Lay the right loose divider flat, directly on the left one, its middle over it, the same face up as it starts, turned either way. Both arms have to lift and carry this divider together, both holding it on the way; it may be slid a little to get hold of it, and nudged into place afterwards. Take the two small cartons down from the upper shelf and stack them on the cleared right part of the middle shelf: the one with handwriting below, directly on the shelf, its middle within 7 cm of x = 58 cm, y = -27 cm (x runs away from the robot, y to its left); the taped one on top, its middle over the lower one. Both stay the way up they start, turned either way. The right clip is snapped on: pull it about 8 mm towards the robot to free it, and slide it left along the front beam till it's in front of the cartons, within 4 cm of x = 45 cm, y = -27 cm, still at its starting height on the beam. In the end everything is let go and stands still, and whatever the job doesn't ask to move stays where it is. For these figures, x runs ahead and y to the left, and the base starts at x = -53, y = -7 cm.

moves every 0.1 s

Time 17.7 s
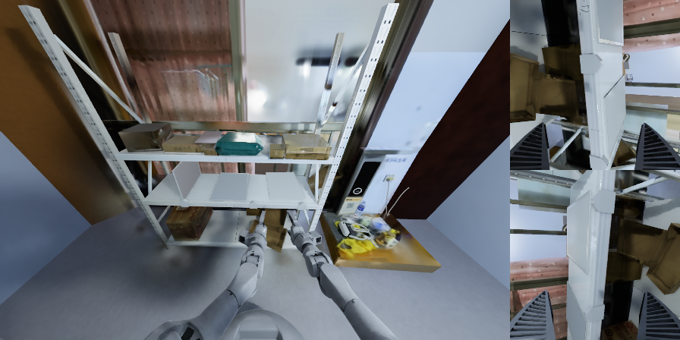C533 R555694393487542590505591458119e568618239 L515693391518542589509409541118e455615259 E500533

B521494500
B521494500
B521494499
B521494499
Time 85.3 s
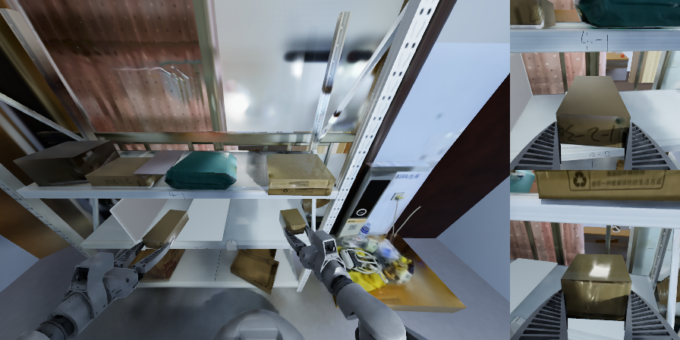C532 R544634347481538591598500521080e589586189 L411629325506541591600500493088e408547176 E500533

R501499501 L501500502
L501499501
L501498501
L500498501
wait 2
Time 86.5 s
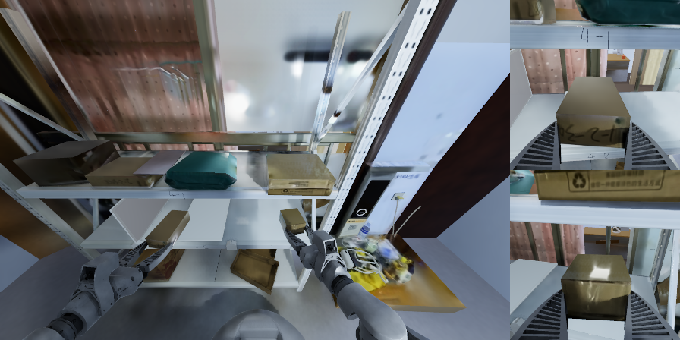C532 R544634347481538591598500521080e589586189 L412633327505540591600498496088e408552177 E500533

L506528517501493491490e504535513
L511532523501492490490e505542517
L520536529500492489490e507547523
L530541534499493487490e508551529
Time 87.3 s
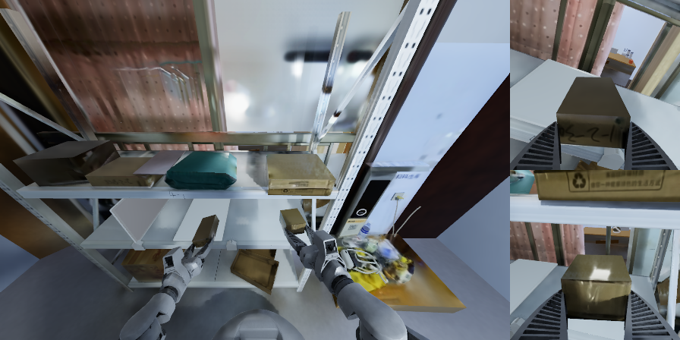C532 R544634347481538591598500521080e590586189 L444667350505543590594468511088e415588202 E500533

L582527550497503492490e515541562
L586523547497505495490e516535567
L586517545497508498490e516528569
L582512542498509501490e516520571
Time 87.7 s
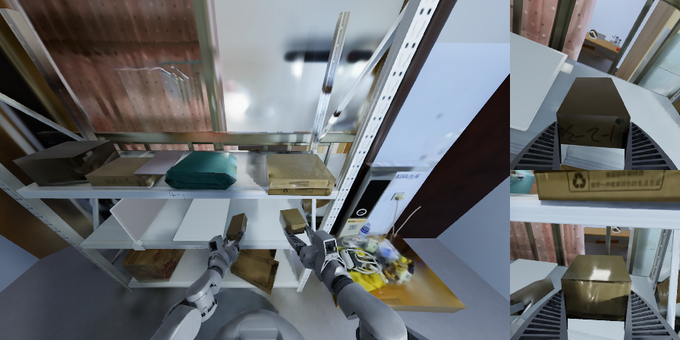C532 R544634347481538591598500521080e590586189 L481678366515548586593463504088e422601228 E500533

L576508538499509504490e517513571
L566504535500510507490e517507568
L554500533501509510490e516500565
L543501529502509512490e515495561
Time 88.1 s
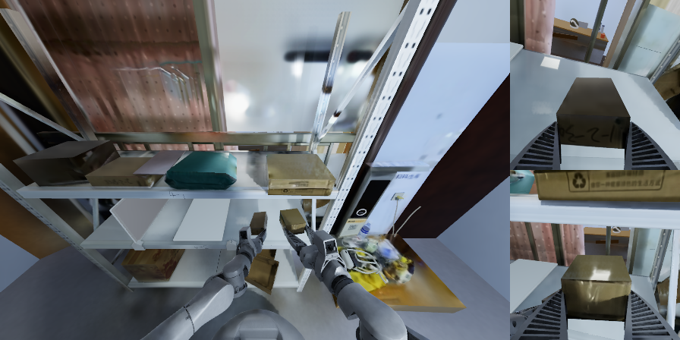C532 R544634347481538591598500521080e590586189 L508681376522551583596474491088e428604253 E500533

L531499529503508512490e513491556
L519498529503506513490e512489550
L510497527504505513490e511488543
L505496525504504511490e509488535
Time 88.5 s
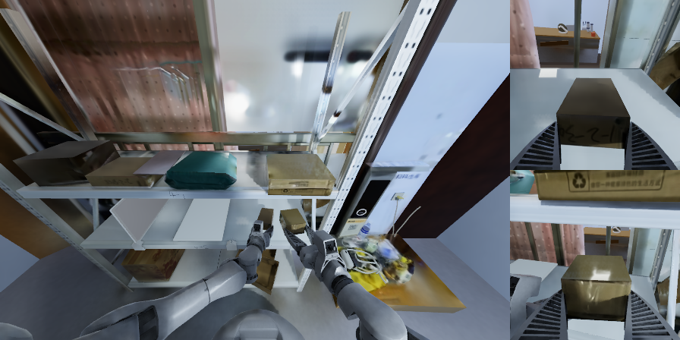C532 R544634347481538591598500521080e590586189 L516682385520551584598492481088e433600271 E500533

L500496521504503509490e507489528
L499496517503502507490e505491521
L497498511501501504490e503494513
L498499505e501497506
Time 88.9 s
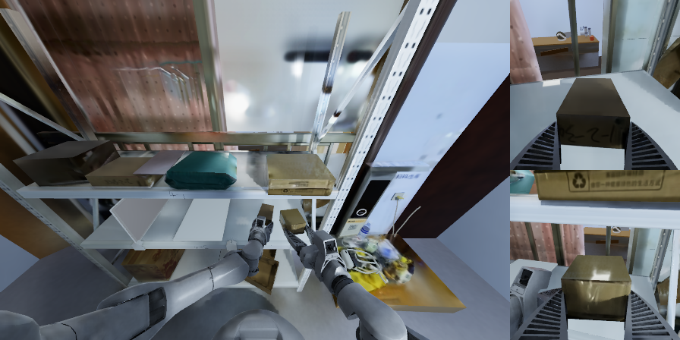C532 R544634347481538591598500521080e590586189 L516680390519549585598501478088e434597279 E500533

L499502500
L500503499
L500503499
L500503499
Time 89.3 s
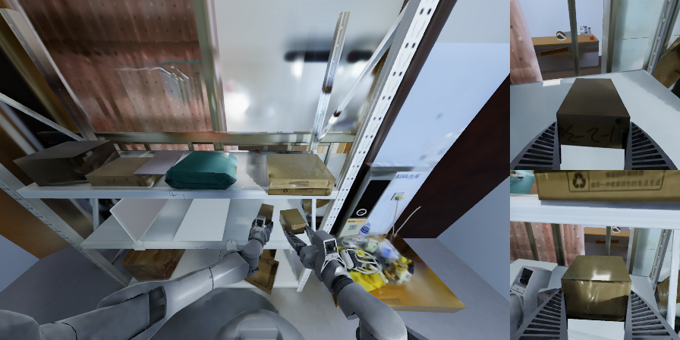C532 R544634347481538591598500521080e590586189 L516680390519550585598501478088e434597279 E500533

L500503499
L500502499
hold
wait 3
L500506501
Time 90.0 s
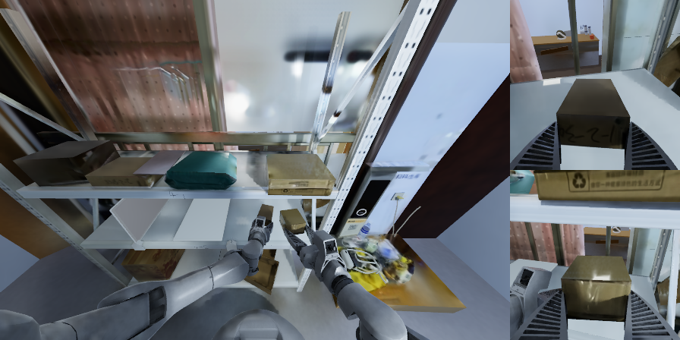C532 R544634347481538591598500521080e590586189 L516681390518550584598501478088e435597279 E500533

L500512501
L500514502
L501512502
L501511503
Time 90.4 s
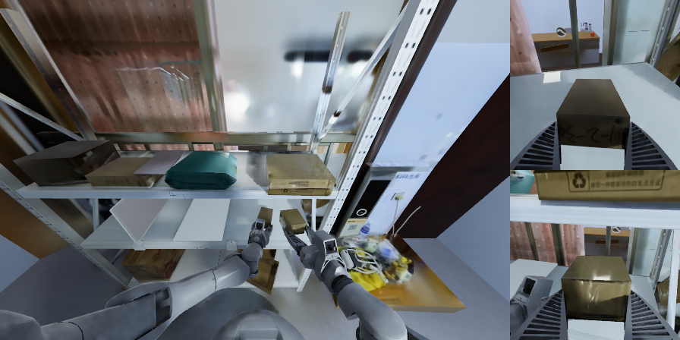C532 R544634347481538591598500521080e590586189 L515687390518551584598501478088e438598279 E500533

L501508503
L501508501
L501510499
L501512498
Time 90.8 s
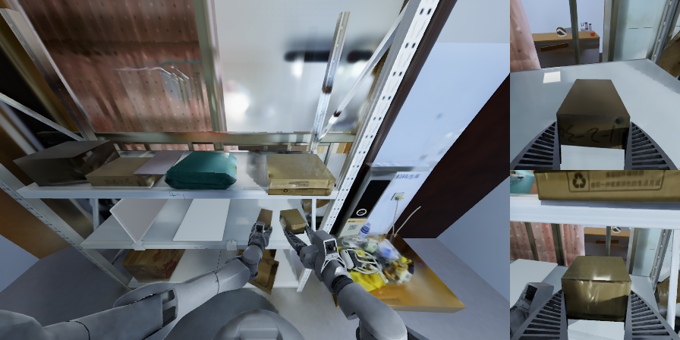C532 R544634347481538591598500521080e590586189 L515692390518551584598501479088e441598279 E500533

L501513497
L501510497
L501512496
L500514496
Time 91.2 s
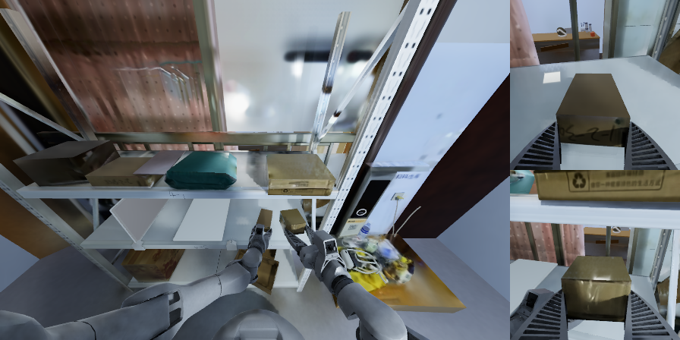C532 R544634347481538591598500521080e590586189 L515696390518550585598501479087e445599279 E500533

L500515495
L500515495
L501512495
L502510497
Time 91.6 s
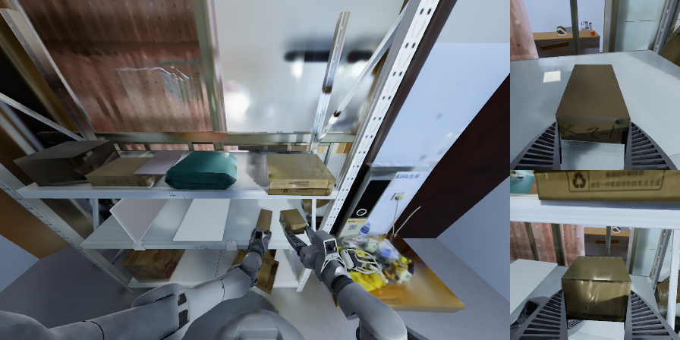C532 R544634347481538591598500521080e590586189 L514701388518550584598501479087e450599280 E500533

L502510498
L502505499501500501529
L502500500501500500529
L501499500500501500520
